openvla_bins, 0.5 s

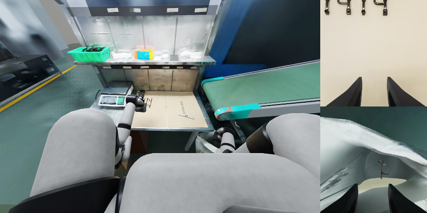R 499 290 786, 22 48 85, 80 41 -44, 35. L -148 26 755, 7 26 96, 99 8 -9, 29. Base. Camera 661, -1 -71 -71

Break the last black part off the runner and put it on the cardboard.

127 125 129 130 127 128 103 128 128 128 128 128 128 85 128 128 128
